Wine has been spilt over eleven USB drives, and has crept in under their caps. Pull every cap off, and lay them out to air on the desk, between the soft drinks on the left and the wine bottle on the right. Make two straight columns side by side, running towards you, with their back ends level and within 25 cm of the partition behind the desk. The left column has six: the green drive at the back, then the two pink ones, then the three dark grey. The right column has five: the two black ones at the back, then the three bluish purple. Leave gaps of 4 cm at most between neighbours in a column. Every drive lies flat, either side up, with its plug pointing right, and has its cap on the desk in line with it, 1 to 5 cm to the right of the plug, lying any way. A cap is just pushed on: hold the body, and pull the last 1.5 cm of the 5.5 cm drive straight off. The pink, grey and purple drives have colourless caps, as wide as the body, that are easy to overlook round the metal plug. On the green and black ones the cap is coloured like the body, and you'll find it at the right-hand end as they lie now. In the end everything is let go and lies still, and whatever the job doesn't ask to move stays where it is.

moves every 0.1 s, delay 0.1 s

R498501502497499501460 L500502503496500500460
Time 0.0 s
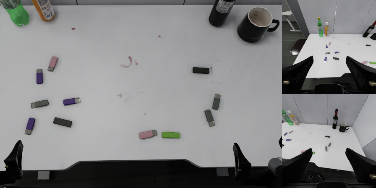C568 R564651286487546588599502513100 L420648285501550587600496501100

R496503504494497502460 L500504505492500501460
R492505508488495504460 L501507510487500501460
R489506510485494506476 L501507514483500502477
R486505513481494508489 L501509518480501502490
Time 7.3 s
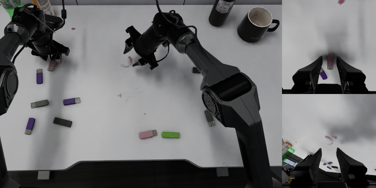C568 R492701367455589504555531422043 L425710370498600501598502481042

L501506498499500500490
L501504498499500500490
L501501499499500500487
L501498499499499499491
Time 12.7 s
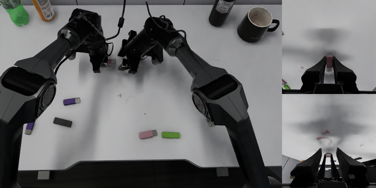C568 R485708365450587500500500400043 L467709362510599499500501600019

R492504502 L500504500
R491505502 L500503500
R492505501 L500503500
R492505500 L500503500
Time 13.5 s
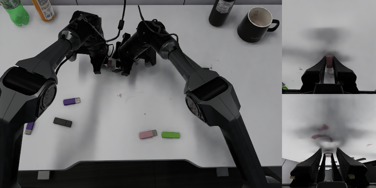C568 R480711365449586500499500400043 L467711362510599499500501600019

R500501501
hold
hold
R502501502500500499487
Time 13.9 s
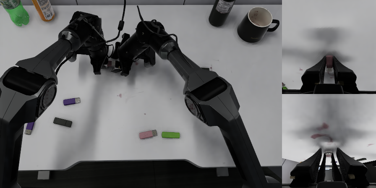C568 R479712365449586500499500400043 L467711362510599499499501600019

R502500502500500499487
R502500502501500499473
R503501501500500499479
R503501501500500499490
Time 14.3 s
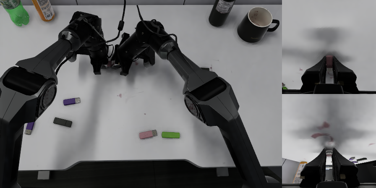C568 R479711365449586501498500400019 L467711362510599499499501600019

R503501501501500499492
R503501501501500499492
R503501501500500499492
R506501500
R508500501
R511500501
R513500500
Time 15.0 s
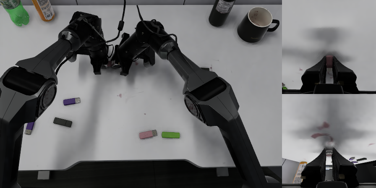C568 R479711365449586500498499400018 L467711362511599499499501600019

R516500500
R518499501 L499499502
R520501502 L497500502
R521502503 L497500502
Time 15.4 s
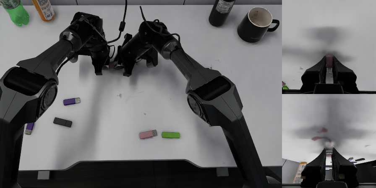C568 R482711365450586500499499400018 L468711361511599498500502600019

R516502502 L498499503
R514502502 L498500502500500501490
R513503502 L498501501
R512503503 L498501502
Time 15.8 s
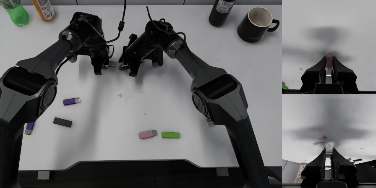C568 R486712364450587499499498400018 L468711361511599499499502600019

R512505503 L499503502
R512507503 L499505502
R510505502 L499503502
R510502502 L499500501
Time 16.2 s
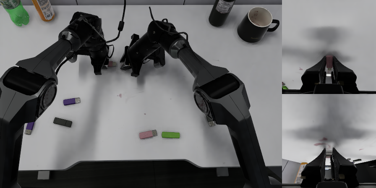C568 R487712364449586499500499400018 L468711361511599498499502600019

R509503502
R509503502 L499500502
R508503502 L499500502
R508503502 L499500502
R508503502 L499500502
R508503502 L499500502
R508503502 L499500502
R508503502 L499500502
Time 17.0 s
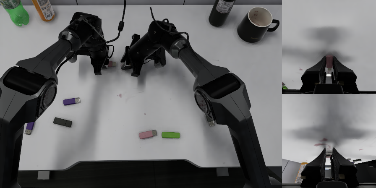C568 R488712364449586499499499400018 L467711362511599499499502600019

R507503502
R504503501
R502502501
R501502501
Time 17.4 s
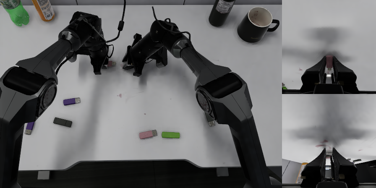C568 R489712365449586500499499400018 L467711362511599499499501600019

R501502500
R501502500
R501502500
R501502500
R501502500
R501502500
R501502500
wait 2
R501502500500500499519 L500500500500500500517
R501501500500500499519 L501500500500500500517
R501501500500500499513 L500500500500500500511
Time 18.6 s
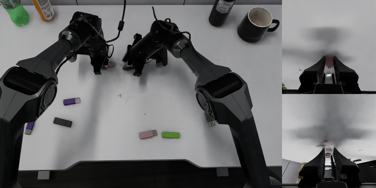C568 R489712365449586500499499400029 L467711362511599499499501600029

hold
hold
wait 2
R502488500500500500506 L498488500
R504476500500500500506 L496475500
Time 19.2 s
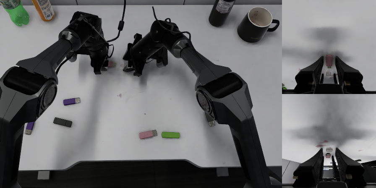C568 R489712365450587500499499400037 L467711362511599499499501600035

R516469504501500499500 L491469492499502499507
R525463508502501498500 L486466486498504497507
R532469512503500497500 L483476477496507496500
R537478513503500495500 L483488470494509495500
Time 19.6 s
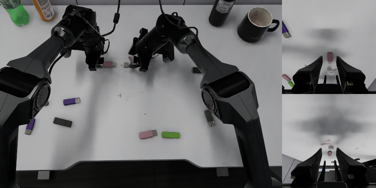C568 R496706367453588502498501400041 L464703361512599499501501600042

R538485513503500495500 L484495466493510494500
R525487508503499497500 L491497476495508495500
R524488509503499497500 L491496476497507493500
R528489510504498496500 L488496473497507492500
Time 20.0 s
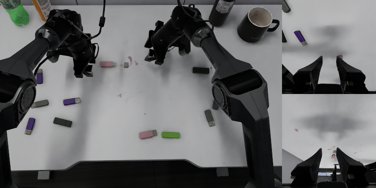C568 R509704372458591505496504400041 L458702352515598490511508599042

R533489512504498495500 L485497467496508491500
R527488511504498497500 L489497475497507492500
R522487509503499498500 L488497473498506491500
R517486508503498498500 L486497469499506490500
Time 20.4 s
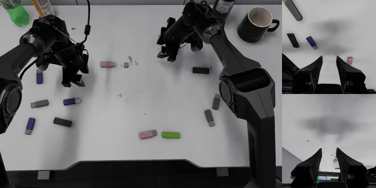C568 R519704376464593507496506400041 L452701343522596484519512597042

R516486508504498498500 L483498465499506489500
R510485506504498499500 L482498464499504489500
R503485505503498500500 L482498463500503489500
R497485503503498501500 L483498464501502489500
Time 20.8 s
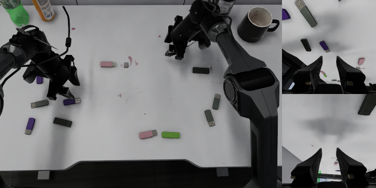C568 R525704377467594508497507400041 L446701331531593480525512596042

R495486502502498502500 L483499464502500489500
R495487501502498502500 L484499467503499489500
R495486501502498502500 L486500471503498490500
R495486502 L492499480503498493500
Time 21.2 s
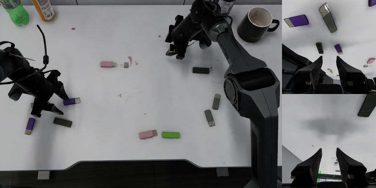C568 R526704378467594508498507400041 L439702320541589481527508596042

R495487501 L494501485503498495500
R495486502 L495503487503497496500
R495487502 L495504487503497496500
R495487502 L497504489502498496500
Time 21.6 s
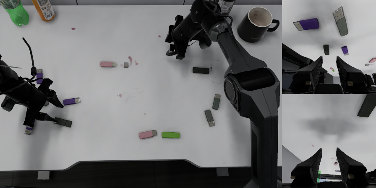C568 R526704378467594508498507400041 L436703314546587484525505597042

R494486502 L499502493502498497500
R494487502 L501503496
R495486502 L502505498
R494487502 L502507499
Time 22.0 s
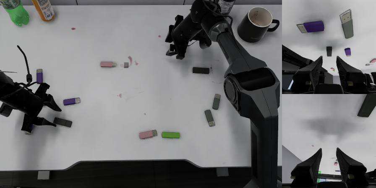C568 R526704378467594508498507400041 L435704312548586486524503597042

R494487502 L502509498
R495486502 L502509497
R494487502 L503507497
R494487502 L503504497
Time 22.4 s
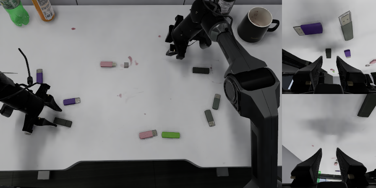C568 R526704378467594508498507400041 L435706313548587487524501597042

R494487502 L503502496
R494487502 L503502496
R494487502 L503502496
R495489501 L503502496
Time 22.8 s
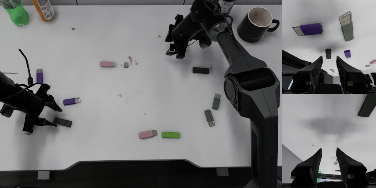C568 R525703378467594508498508400041 L435706313548587487524501597042

R496491500 L503502496
R497494500 L503502496
R497495500 L503502496
R497496500 L503502497
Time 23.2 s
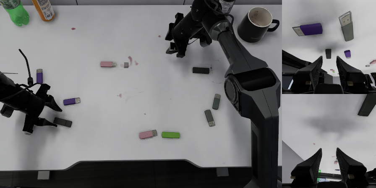C568 R525702378467594509499509400041 L435707313548587487523501597042

R497496500 L502501497
R496496500 L501501498
R496496500
R497497500
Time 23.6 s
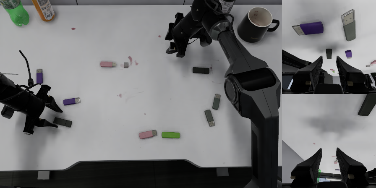C568 R525702378466594509499509400041 L435707312549586487523502597042

R498498499
R498498499
R498498499
R499500499
hold
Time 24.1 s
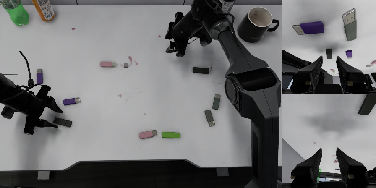C568 R525701378466594509499509400041 L435707312549586487523502597042

hold
L500505500
L499509500
L499510500
L499509500
L500509500
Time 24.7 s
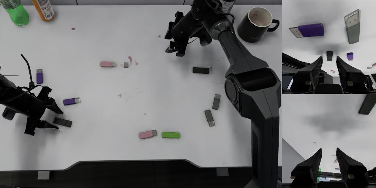C568 R525701378465593509499509400041 L435710312549586487523502597042

L500508500
L500507500
L500504501500500500490
L500503501500500500490
